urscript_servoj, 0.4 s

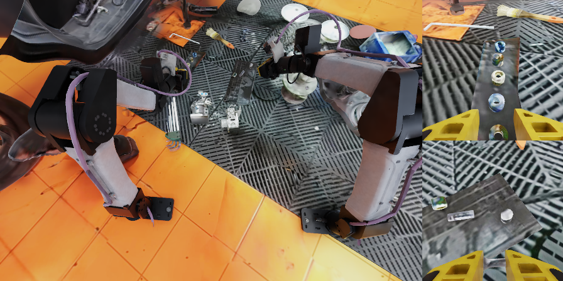R joints 13 139 104 -11 -30 -24, 572 -92 52, 47 62 -62, 77 -63 -4, 17. L joints -3 123 59 41 11 5, 538 251 55, 89 -24 -40, -26 -97 0, 28. Camera 75 68 565, 30 5 -95, 7 -100 -3
servoj([0.2268, 2.4294, 1.8212, -0.1984, -0.5211, -0.4216]) # right
rq_move(209) # right
servoj([-0.0504, 2.1496, 1.0268, 0.7075, 0.1914, 0.0821]) # left
rq_move(180) # left

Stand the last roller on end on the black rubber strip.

servoj([0.1276, 2.3185, 1.8767, -0.3626, -0.4285, -0.4099]) # right
rq_move(255) # right
servoj([-0.1123, 2.1318, 1.2159, 0.4506, 0.1598, -0.1403]) # left
rq_move(182) # left
